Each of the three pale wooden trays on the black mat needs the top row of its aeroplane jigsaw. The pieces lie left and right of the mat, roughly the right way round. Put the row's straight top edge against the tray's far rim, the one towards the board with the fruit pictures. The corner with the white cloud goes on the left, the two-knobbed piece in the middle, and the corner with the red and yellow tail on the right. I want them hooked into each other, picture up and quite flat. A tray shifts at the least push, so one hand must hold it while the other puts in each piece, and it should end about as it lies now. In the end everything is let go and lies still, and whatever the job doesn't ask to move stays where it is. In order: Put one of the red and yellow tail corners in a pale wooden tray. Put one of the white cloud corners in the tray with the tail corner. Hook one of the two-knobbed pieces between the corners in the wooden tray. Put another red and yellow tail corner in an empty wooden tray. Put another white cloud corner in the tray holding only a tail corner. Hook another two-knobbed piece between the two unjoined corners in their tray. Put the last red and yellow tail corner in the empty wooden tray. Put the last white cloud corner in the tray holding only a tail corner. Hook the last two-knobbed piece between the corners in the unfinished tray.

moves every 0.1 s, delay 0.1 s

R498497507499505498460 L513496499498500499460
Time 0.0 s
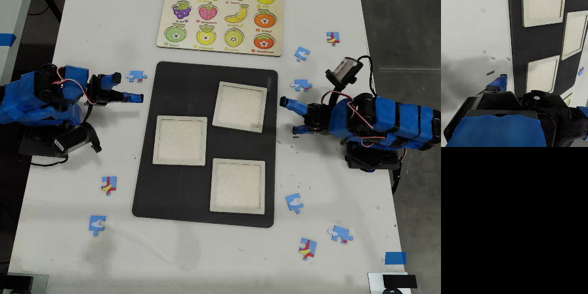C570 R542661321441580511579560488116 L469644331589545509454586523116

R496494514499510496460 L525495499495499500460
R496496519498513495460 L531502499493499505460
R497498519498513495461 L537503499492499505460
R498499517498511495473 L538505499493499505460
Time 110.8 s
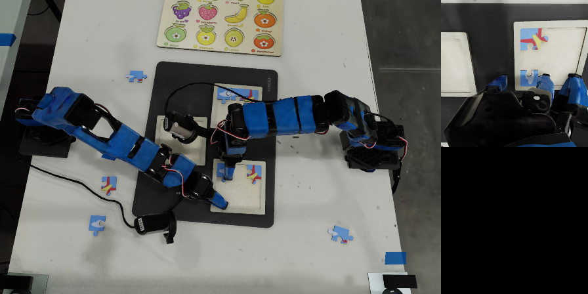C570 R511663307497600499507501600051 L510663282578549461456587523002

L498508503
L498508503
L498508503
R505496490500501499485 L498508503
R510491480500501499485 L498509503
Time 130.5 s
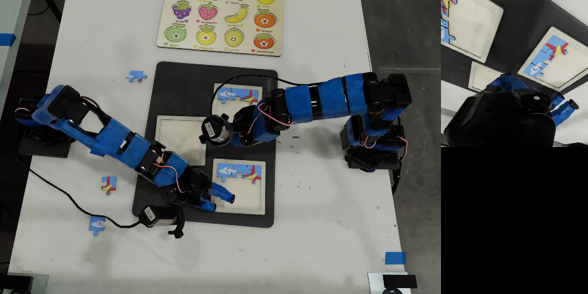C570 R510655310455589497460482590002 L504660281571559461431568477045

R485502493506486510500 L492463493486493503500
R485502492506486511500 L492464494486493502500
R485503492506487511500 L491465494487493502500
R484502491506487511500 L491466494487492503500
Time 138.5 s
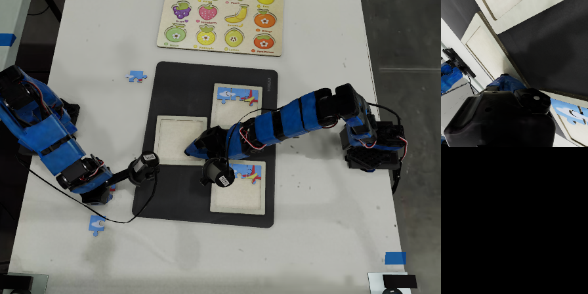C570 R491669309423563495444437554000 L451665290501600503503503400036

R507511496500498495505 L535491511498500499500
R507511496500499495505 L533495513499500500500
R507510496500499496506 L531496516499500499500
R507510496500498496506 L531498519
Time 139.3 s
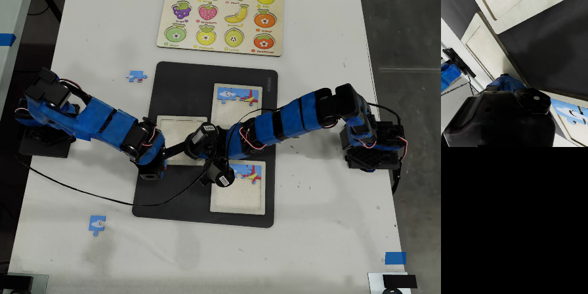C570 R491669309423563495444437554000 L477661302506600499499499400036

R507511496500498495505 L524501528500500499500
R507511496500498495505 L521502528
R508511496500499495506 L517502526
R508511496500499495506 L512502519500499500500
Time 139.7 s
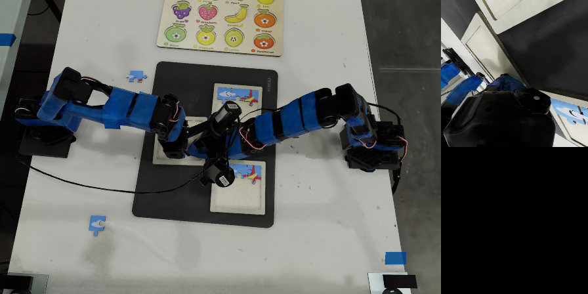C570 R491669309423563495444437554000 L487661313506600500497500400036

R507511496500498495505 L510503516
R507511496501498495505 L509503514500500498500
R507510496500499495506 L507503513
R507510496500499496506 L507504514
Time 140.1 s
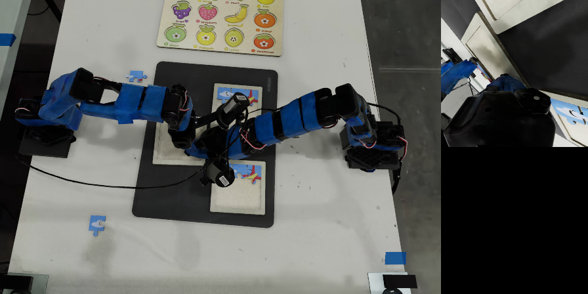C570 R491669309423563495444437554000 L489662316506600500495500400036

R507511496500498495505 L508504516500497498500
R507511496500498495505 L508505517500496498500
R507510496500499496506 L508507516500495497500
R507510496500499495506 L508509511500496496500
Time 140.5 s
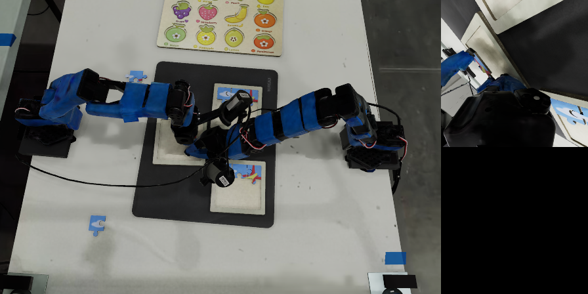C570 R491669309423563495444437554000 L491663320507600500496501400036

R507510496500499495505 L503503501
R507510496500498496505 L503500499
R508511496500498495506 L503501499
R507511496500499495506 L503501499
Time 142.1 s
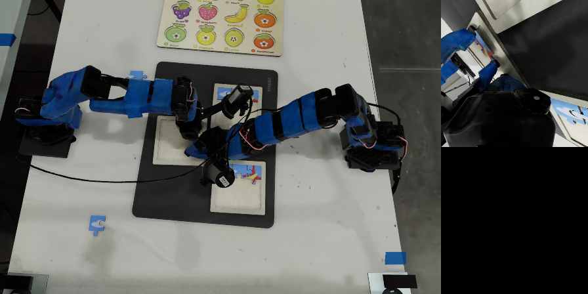C570 R491669309423563494444437553000 L492666322508600500499500400036

R507510497500499496505 L498499498500500501500
R507510497500499495505 L496498495500501503500
R507510496500499496506 L495498495500500503500
R507511497500499495506 L494500497500500503500
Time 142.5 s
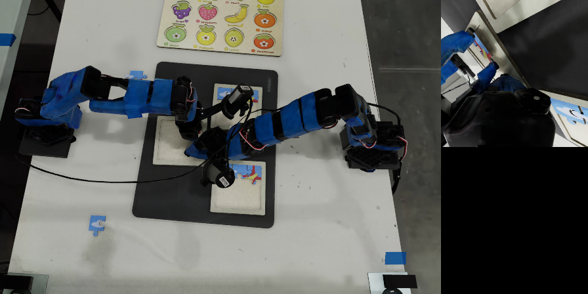C570 R490669308423563494444436553000 L492665322508600500498500400036

R507510497500499495505 L491502498501500506500
R507510497500499495505 L496502500500500503500
R507510497500499496506 L499502501
R507510498500499495506 L498501502
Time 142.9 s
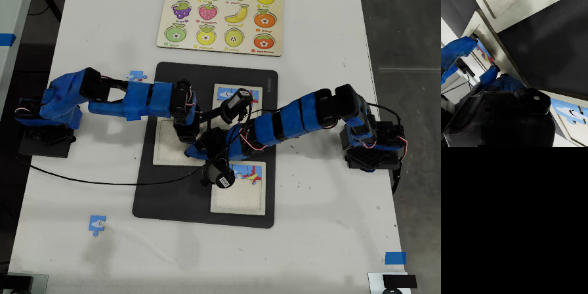C570 R491669308423563494444436553000 L490666320505600500496501400036

R507510498500499495505 L498501502
R507510497500499495505 L498500501
R507510497500499496506 L498500502
R507510498500499495506 L498501502
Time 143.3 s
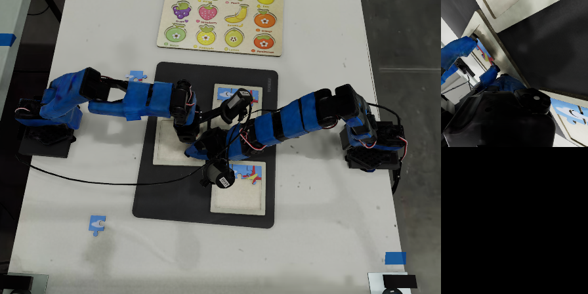C570 R491669308423563494444436553000 L490666320505600500496501400036

R508511497500499495505
R507511497500499495505
R507510498500499495506
R507511497500499495506
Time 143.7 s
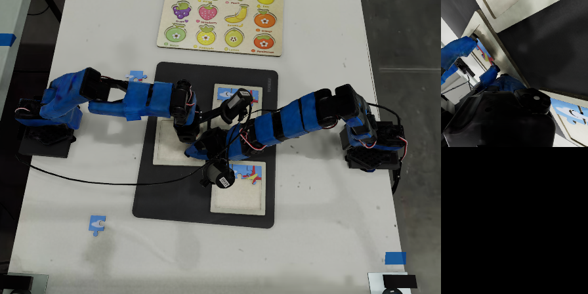C570 R491669308423563494444436553000 L490666320505600500496501400036

R507511497500499495505 L499500501500499500514
R507510498500499496505 L500500501500499500507
R507510497500499496506
R507510497500499495506
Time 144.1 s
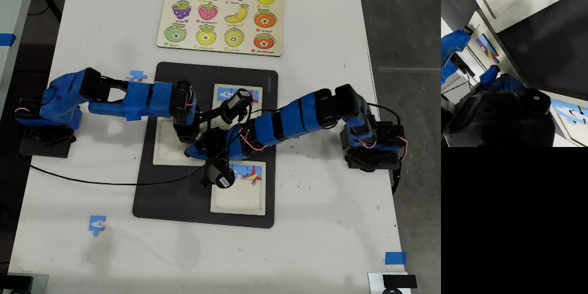C570 R490669308423563494444436553000 L490666320505600500496501400044

R507511498500499495505
R507511497500499495505
R507510497500499495506
R508511497500499495506 L494500504500500499519
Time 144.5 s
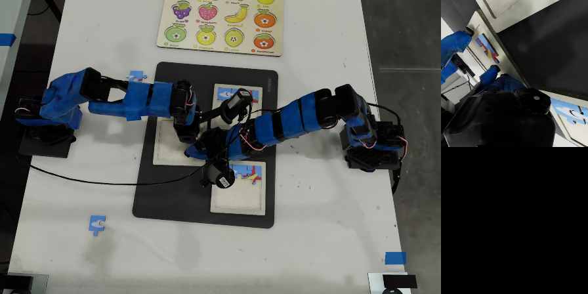C570 R490669308423563494444436553000 L490666320505600500496501400043

R508511498500499495505 L488501508500500499519
R507511497500499495505 L492501506500500498512
R507511497500499495506 L498505505
R507510498500499495506 L500505505500500500500
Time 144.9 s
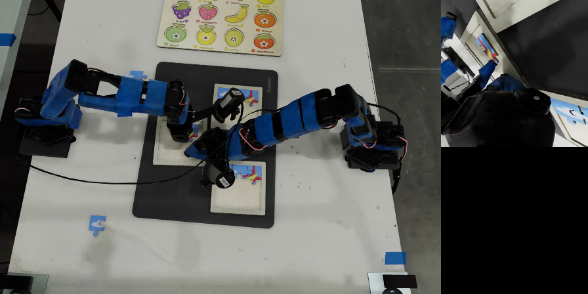C570 R490669308423563494444436553000 L487668322505600500497501400061

R508511498500499495505 L499504506
R507510497500499496505 L502503509
R507511497500499495506 L506502512
R508511497501499495506 L507504512
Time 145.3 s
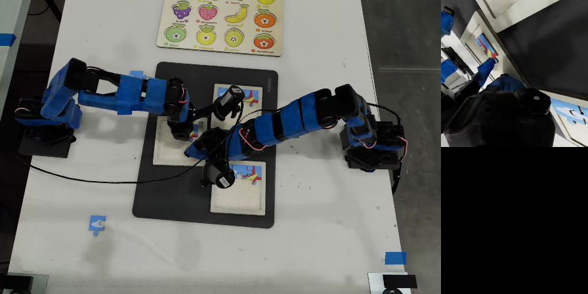C570 R490669308423563494444436553000 L488668323507600500497501400061

R507510498500499495505 L506504509500500503500
R507510498500499495505 L505503506
R507510497500499496506 L504504504
R507510497500499495506 L502503504
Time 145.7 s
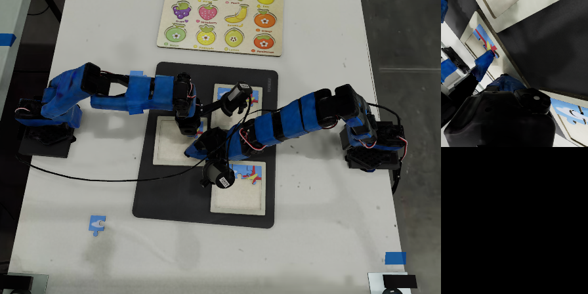C570 R490669308423563494444436553000 L490668325504600501497501400061

R508511497500499495505 L501501505500500499500
R508511498500499495505 L501501505
R507510498500499495506 L502500505
R507511498500499495506 L500499499
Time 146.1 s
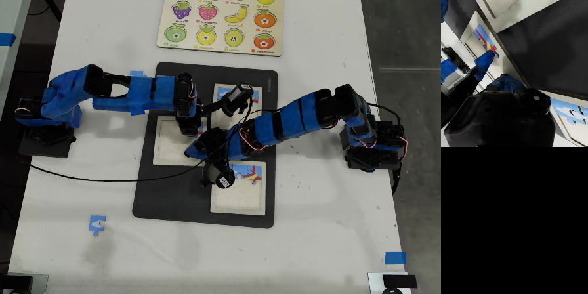C570 R490669308423563494444436553000 L491668325504600501496501400061

R508511497500499495505 L499498494
R507510497500499495505 L498497493500500500500
R507511498500499495506 L499490496
R507510498500499495506 L501482497500501499500
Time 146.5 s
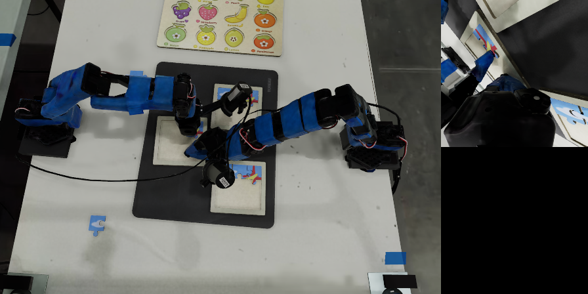C570 R490669308423563494444436553000 L490667325504600501498501400061

R508510497500499495505 L502487498
R507510498500499495505 L500496498
R507510498500499495506 L500499498
R507510497500499495506 L500499498
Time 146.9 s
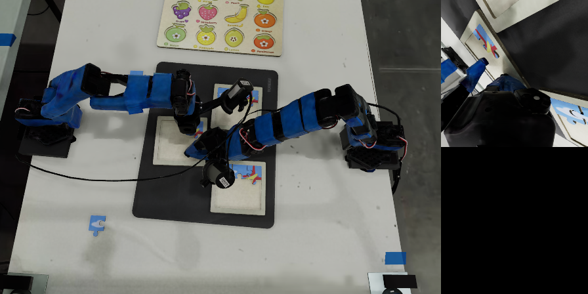C570 R490669308423563494444436553000 L490664324505600501497501400061

R507511497500499495505 L500498498
R507510498500499496505 L500498499
R508510497500499495506
R508511498500499495506
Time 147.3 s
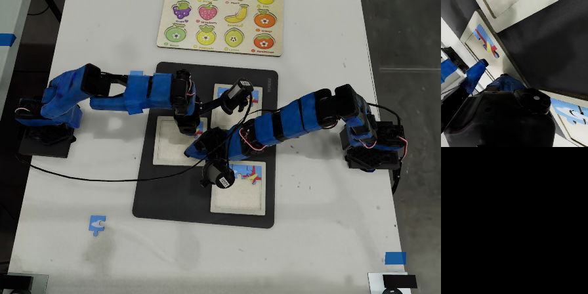C570 R490669308423563494444436553000 L490664324505600501497501400061

R507511498500499495505
R507510497500499495505 L499490490500500499485
R508510498500499495506 L497481481500500498485
R508511498500499495506 L495482472499502496490
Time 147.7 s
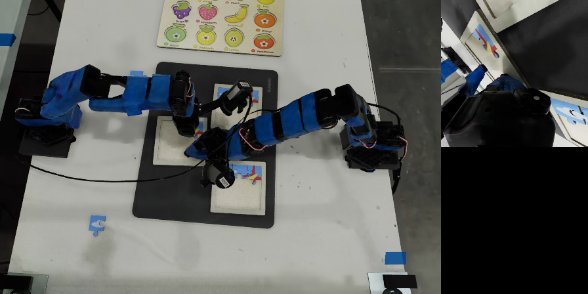C570 R490669308423563494444436553000 L489660320505600500498501400049

R507511498500499495505 L492487468
R507510498500499495505 L491490467499502498500
R508510497500499495506 L489493467499501499500
R507510497500499495506 L485495468
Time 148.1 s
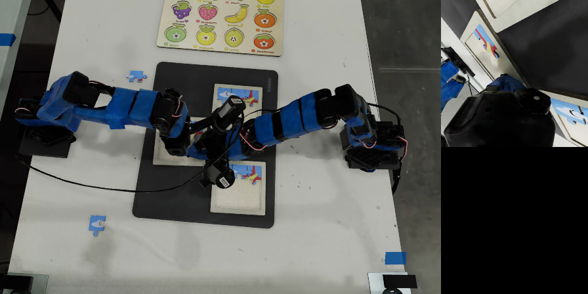C570 R490669308423563494444436553000 L486655307509600499498499400047

R508511498500499495505 L484496468
R508511498500499495505 L482497470500502501500
R507510497500499495506 L479498471
R507510498500499495506 L478499472500502502500
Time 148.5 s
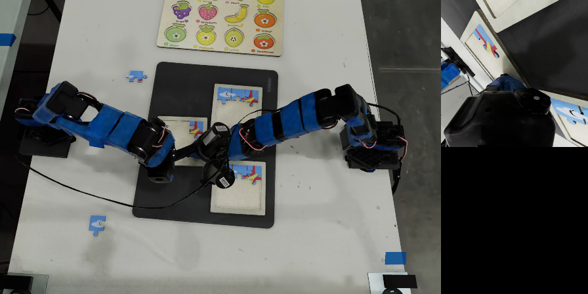C570 R490669308423563494444436553000 L480655296508600498498498400047

R507510498500499495505 L478499472
R508511497500499495505 L477500473500501501500
R508511498500499495506 L477500474
R507510497500499495506 L475501476501501501500
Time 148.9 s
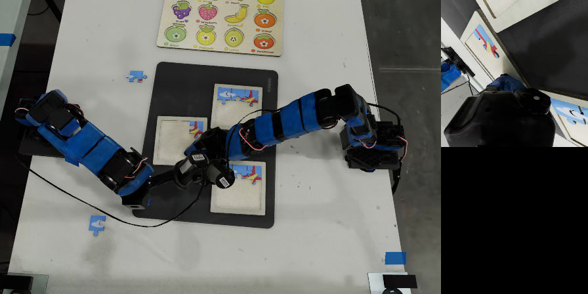C570 R490669308423563494444436553000 L470655285505600498497499400047

R507510498500499495505 L471503479502501502500
R508511497500499495505 L472503480
R507510498500499495506 L471504482501502501500
R508511498500499495506 L470506484
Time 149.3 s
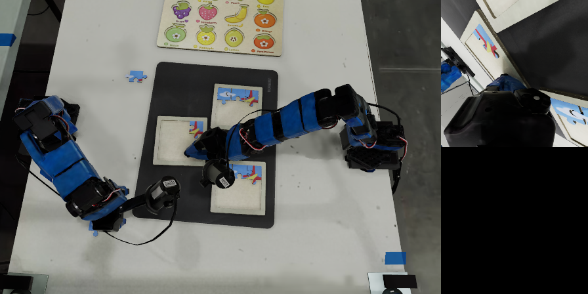C570 R490669308423563494444436553000 L458656276502600501497501400047

R507510498500499496505 L473505485
R507510498500499495505 L482503490
R508511498500499495506 L487506493
R508511497500499495506 L489510494
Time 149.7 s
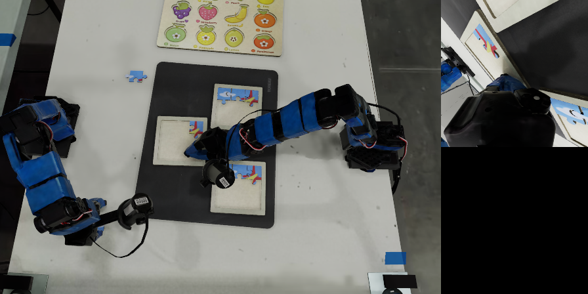C570 R490669308423563494444436553000 L449658272502600502496502400047

R507510498500499495505 L489509495
R507510498500499495505 L491507496
R507510497500499496506 L494505497
R507510497500499495506 L498505499
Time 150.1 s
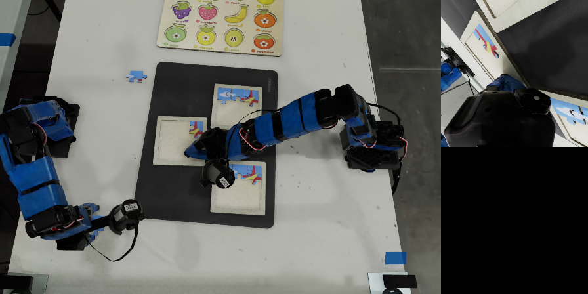C570 R490669308423563494444436553000 L444662270502600502496502400047

R507510498500499495505 L500506499500500500500
R508511498500499495505 L500507499
R508511498500499495506 L500508500
R507510498500499495506 L500509501
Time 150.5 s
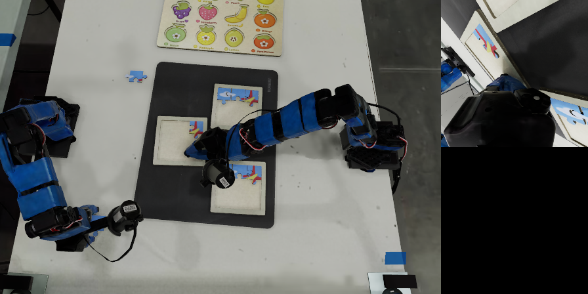C570 R490669308423563494444436553000 L444663270503600500496501400047

R508511497500499495505 L500506500
R508511497500499495505 L500504501
R508511498500499495506 L500503500
R507510498500499495506 L500503500
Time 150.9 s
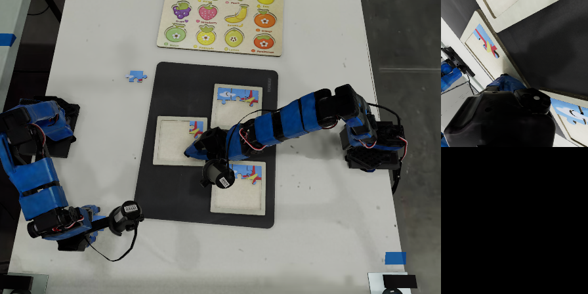C570 R490669308423563494444436553000 L444664270502600501496501400047

R507510497500499495505 L500502500
R508510497500499495505 L500502500
R507510498500499495506 L500502500
R507511498500499495506
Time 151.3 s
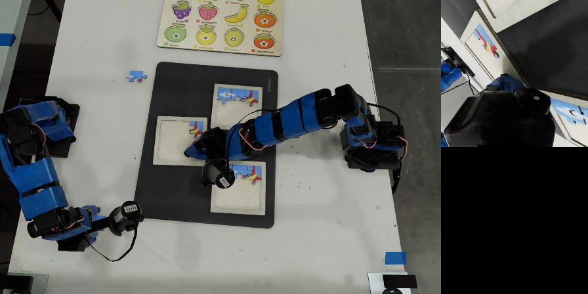C570 R490669308423563494444436553000 L444664270503600500496500400047

R508511497500499495505
R508510497500499495505
R508511498500499495506
R507510498500499495506
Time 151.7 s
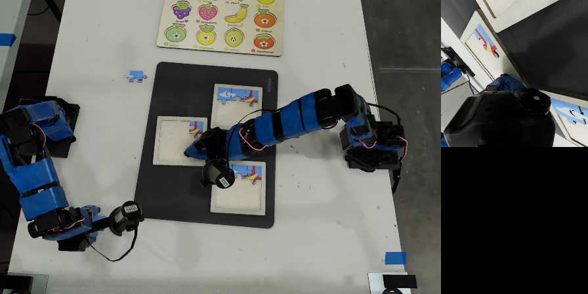C570 R490669308423563494444436553000 L444665270502600501496501400047

R507510498500499495505 L500507501501500501500
R507510498500499495505 L500515502
R508511498500499495506 L499514502
R508510497500499495506 L500509502
